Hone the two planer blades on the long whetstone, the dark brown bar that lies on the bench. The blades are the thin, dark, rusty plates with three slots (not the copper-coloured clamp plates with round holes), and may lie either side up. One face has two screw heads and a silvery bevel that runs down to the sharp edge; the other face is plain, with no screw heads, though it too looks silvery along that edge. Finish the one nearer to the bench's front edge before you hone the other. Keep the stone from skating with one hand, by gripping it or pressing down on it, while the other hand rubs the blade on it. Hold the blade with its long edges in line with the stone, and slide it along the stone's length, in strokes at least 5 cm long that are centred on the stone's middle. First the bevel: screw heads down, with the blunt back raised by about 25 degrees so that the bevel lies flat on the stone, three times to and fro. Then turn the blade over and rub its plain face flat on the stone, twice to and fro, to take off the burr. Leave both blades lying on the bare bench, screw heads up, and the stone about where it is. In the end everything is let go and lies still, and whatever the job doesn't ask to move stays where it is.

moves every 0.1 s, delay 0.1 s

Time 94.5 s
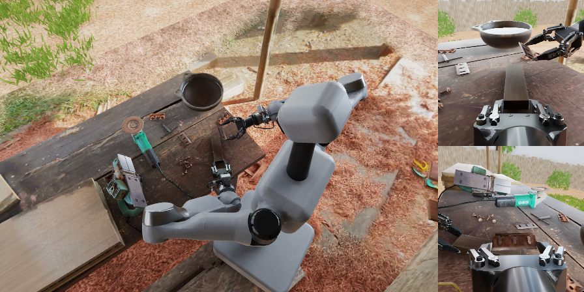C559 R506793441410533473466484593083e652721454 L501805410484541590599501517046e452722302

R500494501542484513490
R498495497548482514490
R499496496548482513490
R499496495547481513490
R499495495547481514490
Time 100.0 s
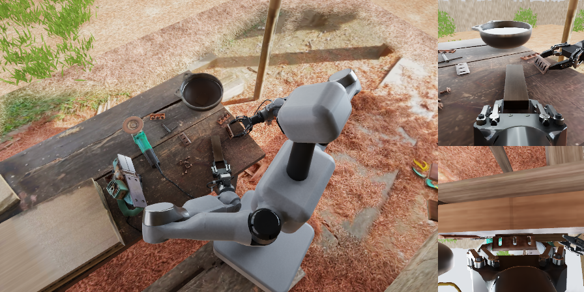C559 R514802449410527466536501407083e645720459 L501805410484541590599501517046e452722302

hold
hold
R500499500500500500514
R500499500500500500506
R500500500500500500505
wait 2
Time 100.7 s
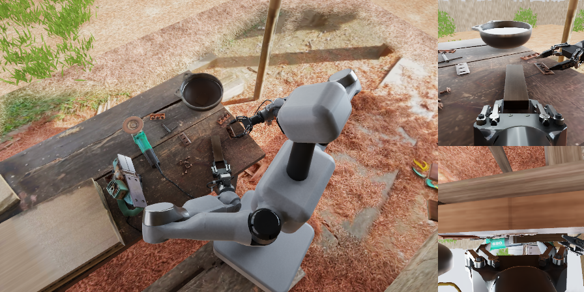C559 R514802448410527466536501407087e646720459 L501805410484541590599501517046e452722302

hold
hold
R501493501
R502488502
R502485503
R503489502503500494500
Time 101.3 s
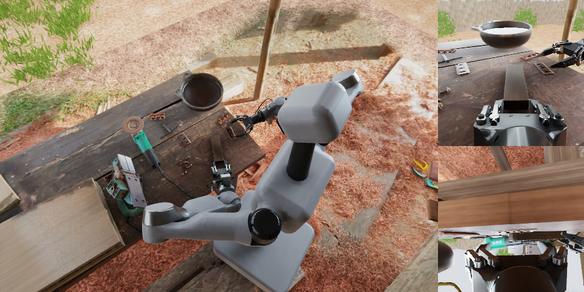C559 R515800449410527466536501407087e648721457 L501805410484541590599501517046e452722302

R504493502505500487500
R502489502506500487500
R503489501507500487500
R504491501507500486500
R503491501506499486500
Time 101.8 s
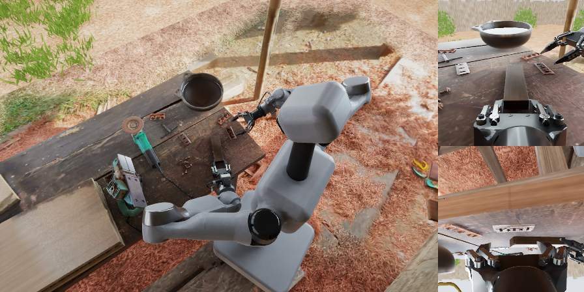C559 R518798450421554471535501407087e657722450 L501805410484541590599501517046e452722302

R503493501506499486500
R503494502506500486500
R503494500506499486500
R503495501506499486500
R500496500504499492500
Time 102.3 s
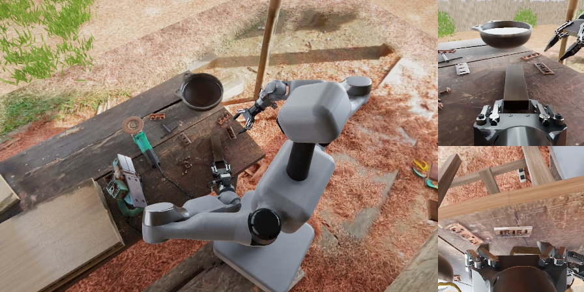C559 R521798451437574477536501407087e656723451 L501805410484541590599501517046e452722302

R497498499
R498502499
R498504499
R498504499
R498504499
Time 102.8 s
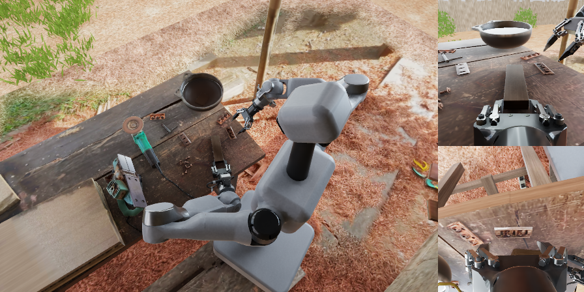C559 R520798451441577478537502407087e653722453 L501805410484541590599501517046e452722302

R497504499
R498505499
R498505500
R498505500
R497504500
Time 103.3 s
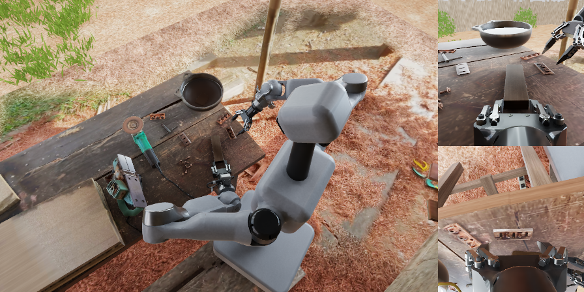C559 R519800450441577478537502407087e652722454 L501805410484541590599501517046e452722302

R498503500
hold
hold
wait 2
R499502500
R498505499
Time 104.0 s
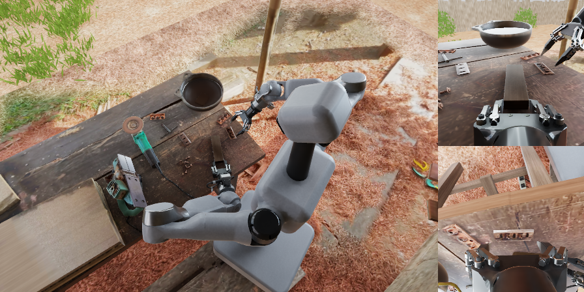C559 R519801450441577478537502407087e651721455 L501805410484541590599501517046e452722302

R498506498
R498505499
R498504499
R498505499
R499505499
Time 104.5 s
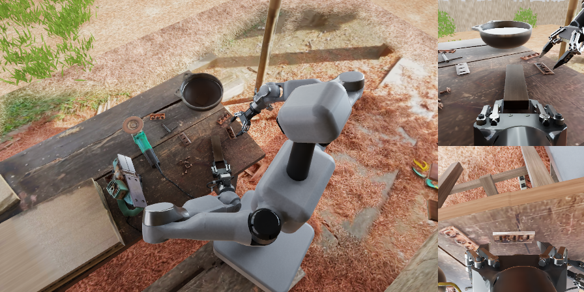C559 R517804450441577478537502407087e649721456 L501805410484541590599501517046e452722302

R499505499
R498504500
R498504499
R498504500
R498504499
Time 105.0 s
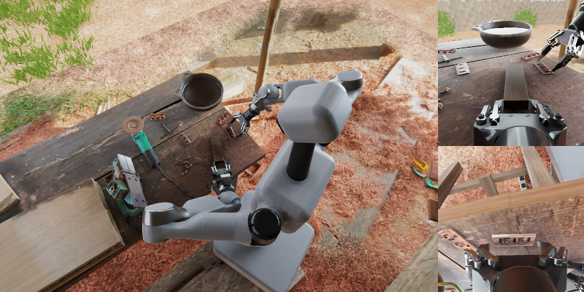C559 R517806449441577478537502407087e648721457 L501805410484541590599501517046e452722302

R498504499
R499504499
R500502500
hold
hold
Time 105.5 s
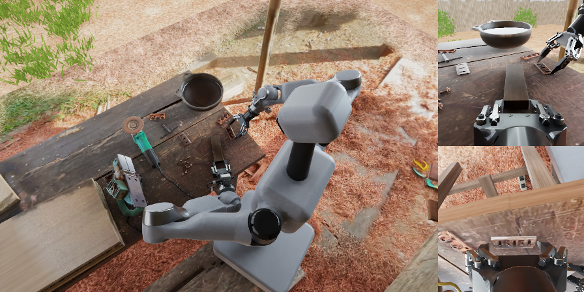C559 R516807449441577478537502407087e647721458 L501805410484541590599501517046e452722302

hold
R499500500500500500474
R499500500500500500474
R500500500500500500480
R500500500500500500480
R500500500500500500480
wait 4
R500494500
R500488500
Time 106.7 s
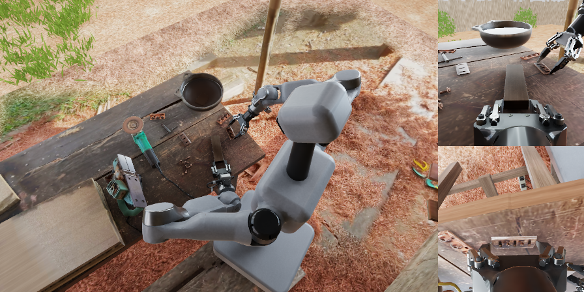C559 R516807449441578478537502407083e647721458 L501805410484541590599501517046e452722302

R496485498
R492487494500502501490
R490489491
R490489489500502501490
R489489490500503501490
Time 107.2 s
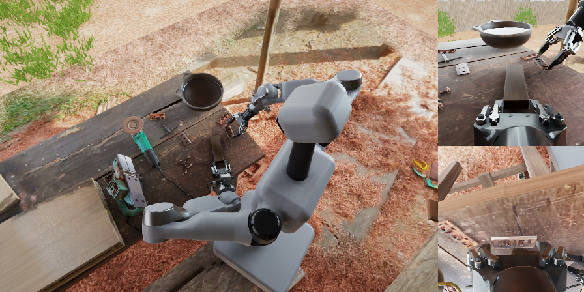C559 R513802447440577480534501406083e647721458 L501805410484541590599501517046e452722302

R490489490
R491490491501501500490
R490492491501502501490
R489493488500502501490
R489494488500502500490
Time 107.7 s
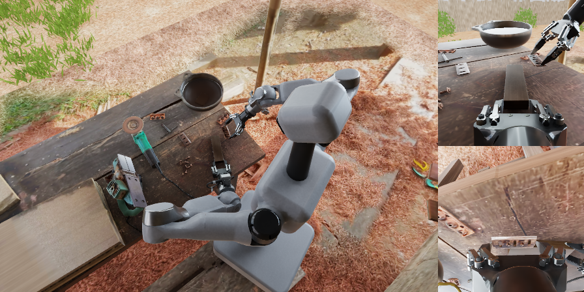C559 R509799443438577482529502404083e644720460 L501805410484541590599501517046e452722302

R489494489500503500490
R489494489500503501490
R489494488500502501490
R491495489500502501490
R490497489
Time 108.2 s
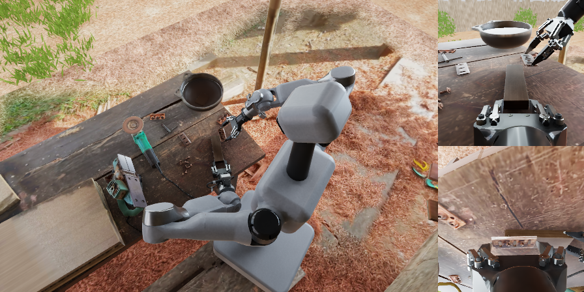C559 R503797439437576486524501403083e640719463 L501805410484541590599501517046e452722302

R490500489501502500490
R491501489500502500490
R493501489500502500490
R493501491
R493501490500501501490
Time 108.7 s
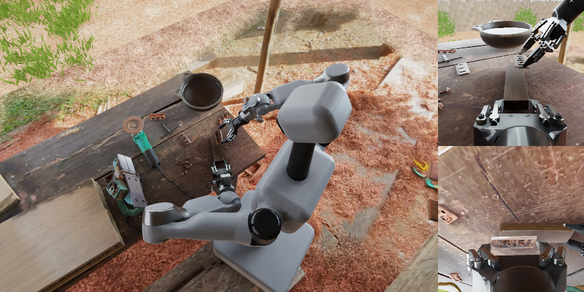C559 R499797435436576489519502402083e634718466 L501805410484541590599501517046e452722302

R494501492
R495501492499501500490
R495500493
R495500494500501500490
R497500495
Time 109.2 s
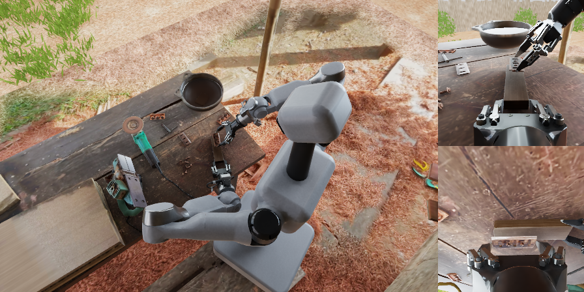C559 R496797432436576490516501401083e630718468 L501805410484541590599501517046e452722302

R498501496
R499503498
R500504499
R500505500
R500504500
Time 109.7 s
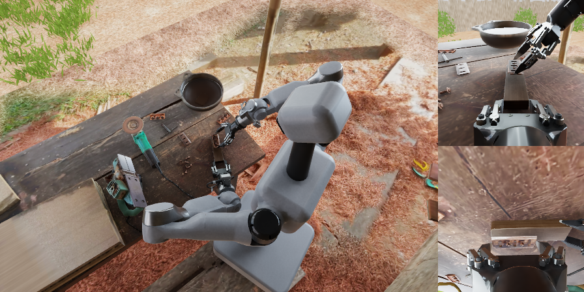C559 R496799431436576490516501401083e628718468 L501805410484541590599501517046e452722302

R500504500
R499504501e497495501
R499505501e496494501
R499501501
R499502501
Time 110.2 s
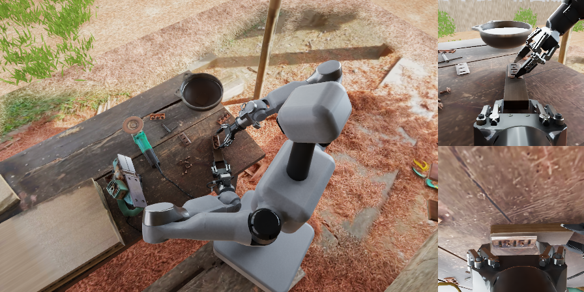C559 R496801431436576490516501401083e627717469 L501805410484541590599501517046e452722302

R499502501
R500503500
R500502500
hold
hold
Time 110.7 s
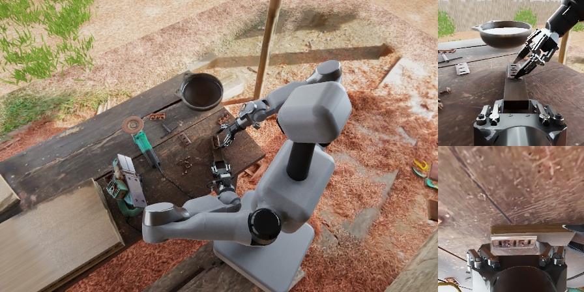C559 R495802431435576491516502401083e627717469 L501805410484541590599501517046e452722302

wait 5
R502501494500500500505
R503501488
R503501487
R504501483
R505501482
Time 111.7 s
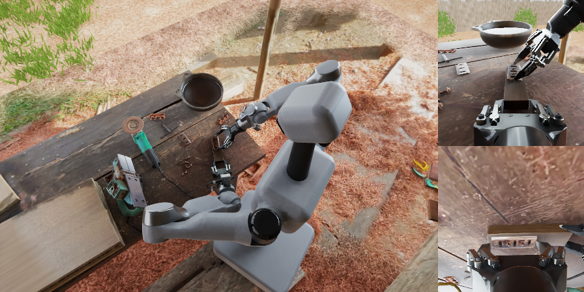C559 R496802429435575492515503401083e626717469 L501805410484541590599501517046e452722302

R505501483499499500500
R504501483
R504500483
R504500483
R504500484499499501500
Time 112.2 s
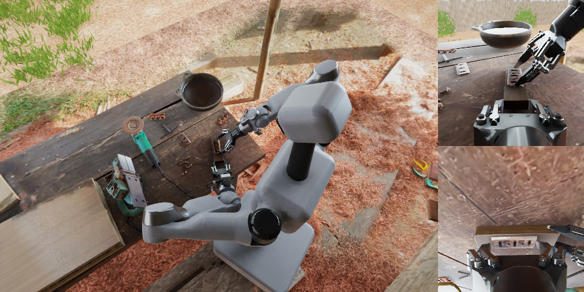C559 R497802423435575492515502401083e625717470 L501805410484541590599501517046e452722302

R504500484
R504500486
R504500484
R504500483
R504500484
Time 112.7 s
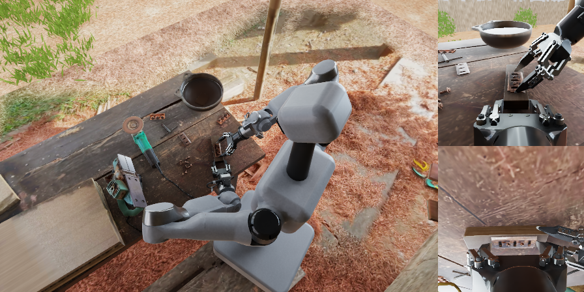C559 R498802418434574492515503401083e624717470 L501805410484541590599501517046e452722302

R502500496
R500500507
R500500509
R499500514501501501500
R498500518
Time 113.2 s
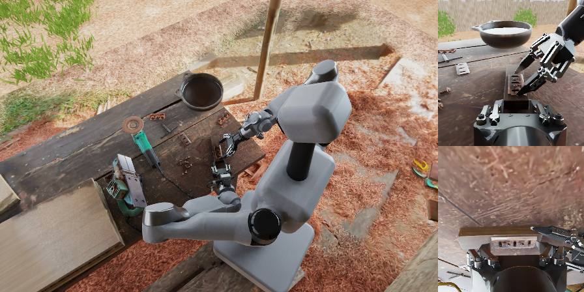C559 R498802418434574490517501401083e624717470 L501805410484541590599501517046e452722302

R499500515
R498500516
R498500516
R498500516
R498500517501501501500
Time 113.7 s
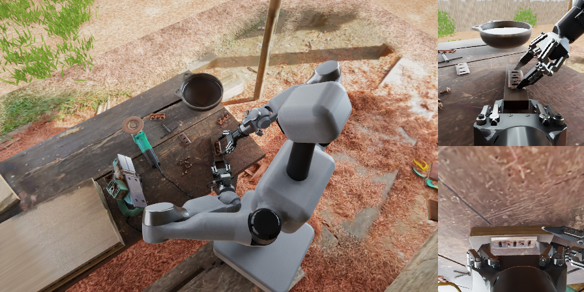C559 R497802423433574490517501401083e627717469 L501805410484541590599501517046e452722302

R498500518
R498500516
R498500516
R498500517
R499500516
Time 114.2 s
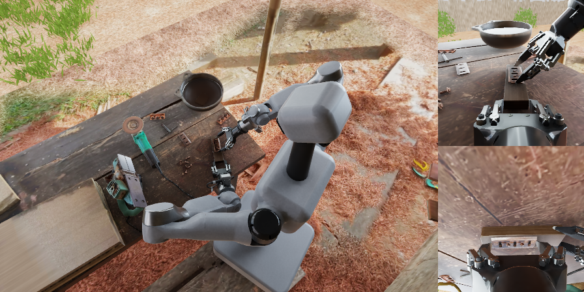C559 R496802428433573489517501402083e629718468 L501805410484541590599501517046e452722302

R501500505
R502500494500501501500
R502500492
R503500487
R504500484
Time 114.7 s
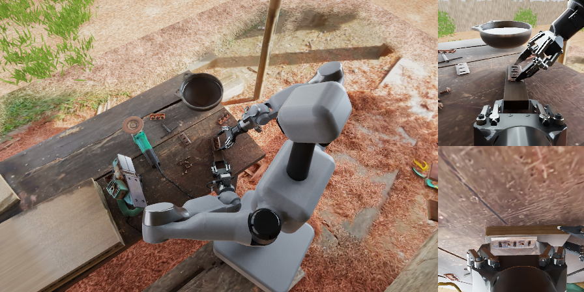C559 R496802429431572491515502401083e629718468 L501805410484541590599501517046e452722302

R503500485
R503500485
R503500484
R503500484
R503500484
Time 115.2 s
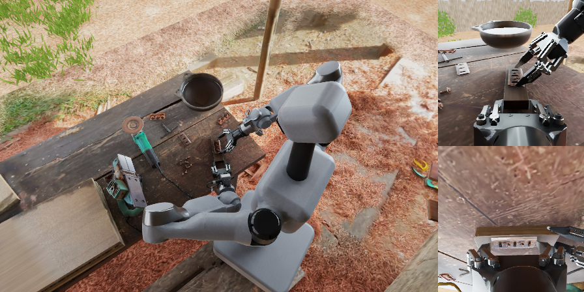C559 R497802423431572491515502401083e627718469 L501805410484541590599501517046e452722302

R503500484499499501500
R503500485
R503500486e494496502
R504500483e491495503
R504500484
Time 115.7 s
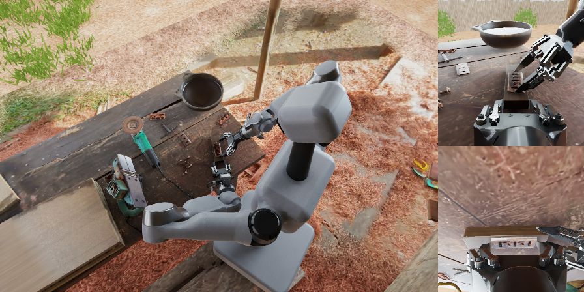C559 R498802418430571491515502401083e626717469 L501805410484541590599501517046e452722302

R502500496
R500500507
R500500509
R499500515
R498500518501501501500
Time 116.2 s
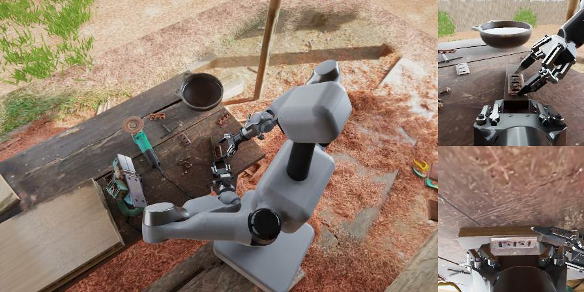C559 R498802417431571488517500402083e626717469 L501805410484541590599501517046e452722302

R498500517
R498500515
R498500517
R498500516
R498500516
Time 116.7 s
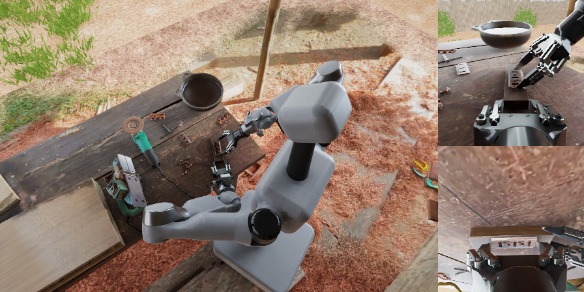C559 R497802423430571489517501401083e629717468 L501805410484541590599501517046e452722302

R498500518
R498500516
R498500517501501501500
R498500518
R498500517
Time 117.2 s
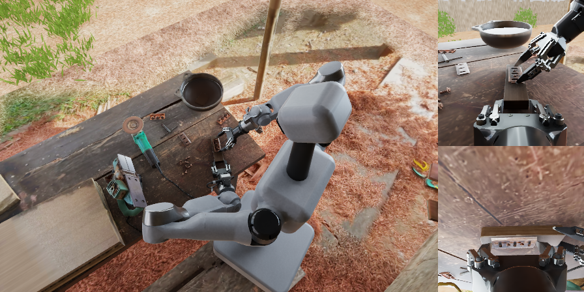C559 R496802428430570488518501402083e630717467 L501805410484541590599501517046e452722302

R500500505
R502500494
R502500490
R503500486499499501500
R503500485
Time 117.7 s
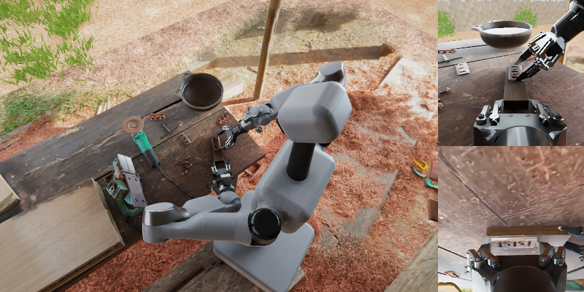C559 R496802429429570490516502401083e631717467 L501805410484541590599501517046e452722302

R503500486
R503500486
R503500486
R503500486
R503500487
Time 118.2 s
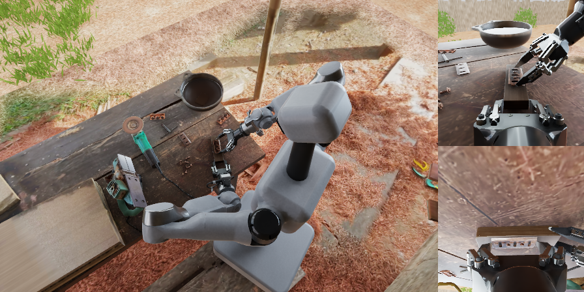C559 R497802424428569490516502401083e630717468 L501805410484541590599501517046e452722302

R502500489
R502500489
R502500490
R502500490
R502500491
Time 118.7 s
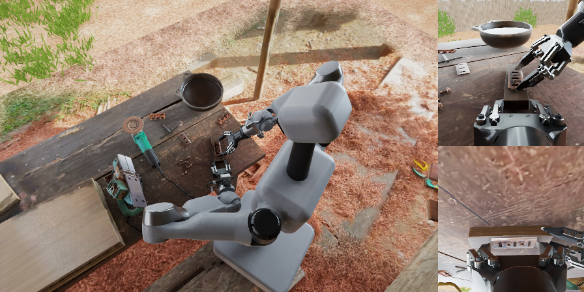C559 R498802421428569490516502401083e628717468 L501805410484541590599501517046e452722302

R502500491
R502500493
R502500492499500501500
R502500492
R503500491
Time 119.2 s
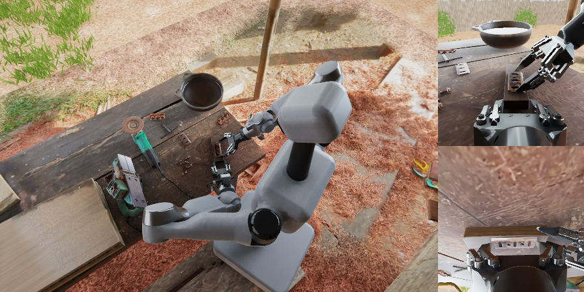C559 R498802419428568490515502401083e627717469 L501805410484541590599501517046e452722302

R503500491
R502500490
R502500490
R502500491
R502500494
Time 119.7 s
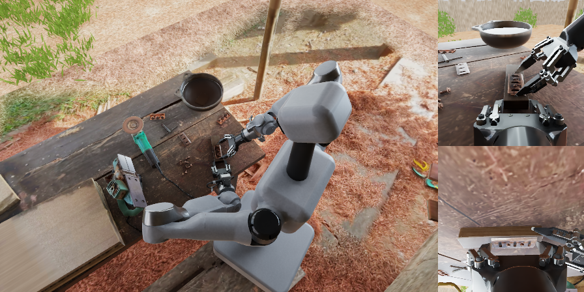C559 R498802417428568490515502401083e627717469 L501805410484541590599501517046e452722302

R502500495
R502500496
R502500496
R502500496
R502500496
R501500496
R501500498
hold
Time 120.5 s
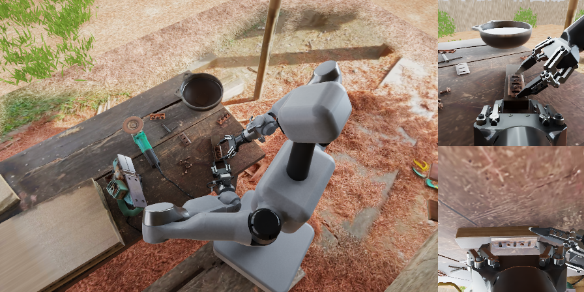C559 R499802415428568490516502401083e628718468 L501805410484541590599501517046e452722302

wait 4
R503496502500500500490
R506492506
R505489511
R503487513
R503486513
R504489513501502501490
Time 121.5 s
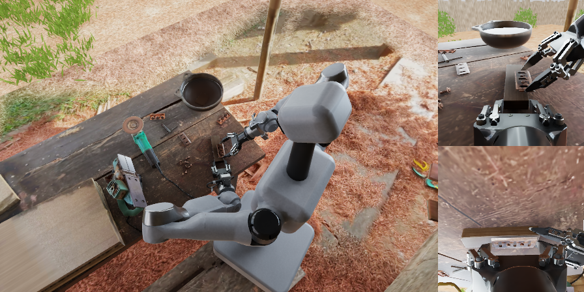C559 R503799418429569489516500401083e635718465 L501805410484541590599501517046e452722302

R504493515
R506495515
R506495517
R506496519502502500490
R502496515
